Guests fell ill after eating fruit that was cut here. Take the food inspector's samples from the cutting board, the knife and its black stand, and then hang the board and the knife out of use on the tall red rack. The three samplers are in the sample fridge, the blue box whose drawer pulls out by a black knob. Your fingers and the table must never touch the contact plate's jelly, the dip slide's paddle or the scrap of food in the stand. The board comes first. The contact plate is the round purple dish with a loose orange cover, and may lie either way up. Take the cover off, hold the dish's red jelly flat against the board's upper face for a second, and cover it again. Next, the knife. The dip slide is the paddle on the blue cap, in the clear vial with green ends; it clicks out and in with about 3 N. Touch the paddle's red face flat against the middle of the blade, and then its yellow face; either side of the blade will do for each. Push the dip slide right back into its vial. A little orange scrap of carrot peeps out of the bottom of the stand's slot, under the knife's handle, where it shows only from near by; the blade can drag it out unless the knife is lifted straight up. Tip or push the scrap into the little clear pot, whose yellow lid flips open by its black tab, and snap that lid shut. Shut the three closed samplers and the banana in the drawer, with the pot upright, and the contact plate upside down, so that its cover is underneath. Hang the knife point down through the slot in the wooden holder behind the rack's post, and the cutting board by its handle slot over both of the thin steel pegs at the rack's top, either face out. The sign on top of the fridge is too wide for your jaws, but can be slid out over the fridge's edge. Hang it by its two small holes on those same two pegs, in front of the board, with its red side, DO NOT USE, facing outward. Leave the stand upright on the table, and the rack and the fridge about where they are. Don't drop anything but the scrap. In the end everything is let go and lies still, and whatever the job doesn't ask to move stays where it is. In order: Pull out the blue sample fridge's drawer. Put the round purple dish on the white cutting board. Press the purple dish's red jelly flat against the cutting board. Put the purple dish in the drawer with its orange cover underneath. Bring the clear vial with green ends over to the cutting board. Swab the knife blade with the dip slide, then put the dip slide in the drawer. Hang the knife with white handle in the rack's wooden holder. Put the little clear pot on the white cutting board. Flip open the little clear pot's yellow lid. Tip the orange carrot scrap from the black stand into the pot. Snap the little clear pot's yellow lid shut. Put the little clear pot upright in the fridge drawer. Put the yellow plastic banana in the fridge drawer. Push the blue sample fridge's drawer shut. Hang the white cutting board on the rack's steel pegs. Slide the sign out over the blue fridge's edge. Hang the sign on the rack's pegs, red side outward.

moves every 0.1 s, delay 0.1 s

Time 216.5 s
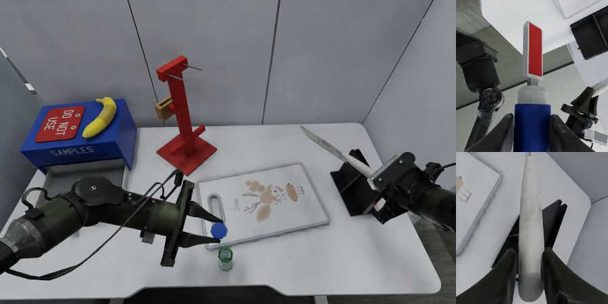C551 R577622325497566575568446550019 L491618296588548500523459588028

R483496512512488482490 L492490502526501498490
R483495512514488483490 L492492501526501499490
R482495512514487483490 L492492502526501499490
R481494511516487483490 L492494502526501500490
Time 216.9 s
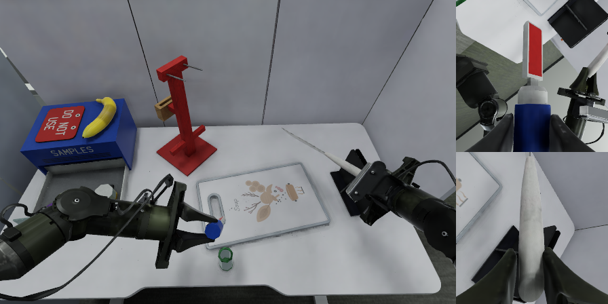C551 R571622328496560580550432553019 L489616296589546509524439575028

R480493511516486483490 L492495501526501501490
R479492510517486484490 L491496502527501502490
R477491509518486485490 L491498501527501502490
R476492508518485486490 L491500501527502503490
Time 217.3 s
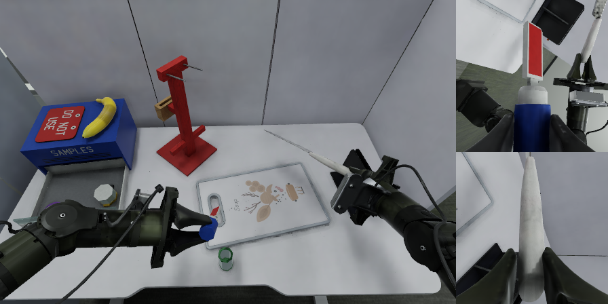C551 R562622330491547588527416548019 L486615296589542519527419552028

R475492507518485486490 L491501500526502504490
R474493506518484487490 L491503500526502505490
R473494505518483488490 L491505500526502506490
R470494502518482490490 L491508500526502507490
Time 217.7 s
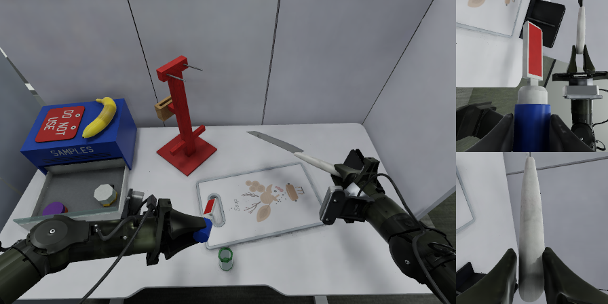C551 R555620331483535592508407537019 L483616295588540526532410531028

R467494500517480492490 L490509500525502508490
R465494497516480494490 L490512500525503510490
R464494495516479495490 L489514500524503511490
R464495492515478496490 L489517500524503512490
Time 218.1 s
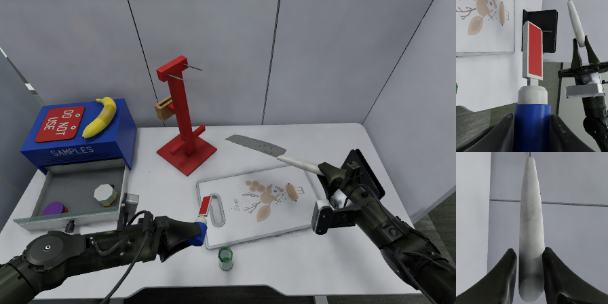C551 R544619331465521591490402519019 L480620295585541533542409502028

R464495490515477497490 L489519500523503512490
R466495488512478499490 L490520500521504513490
R470496487509480501490 L490519500518503512490
R475497488507483502490 L492516500514503511490
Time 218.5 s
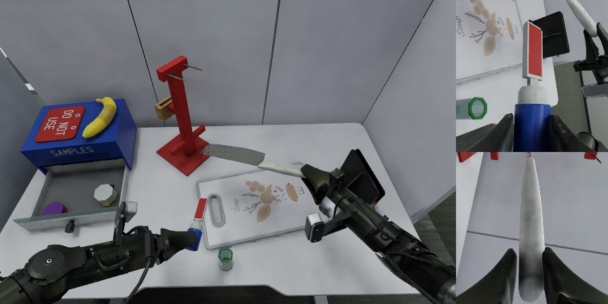C551 R534617328445511583483402501019 L477627295581544539554418481028

R484499491504488503490 L494510500510502507490
R487499492503490503490 L496505501506500503490
R489500492502491503490 L497502501504500502490
R489500492501491504490 L498500501
